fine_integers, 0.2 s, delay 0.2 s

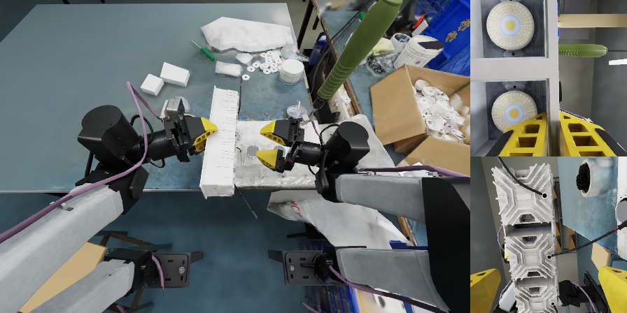R 285 -69 167, 26 96 -2, -7 0 -100, 94. L 280 51 236, 33 -94 -4, 4 -3 100, 8. Camera 58 4 556, 44 -1 -90, -1 -100 0
28541,-6889,16708,-15718,2658,-1513,9360,28037,5111,23558,15882,2922,2451,847

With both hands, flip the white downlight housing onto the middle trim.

28674,-7166,17717,-15592,2259,-1965,9438,28544,5290,23579,15611,3233,2826,0
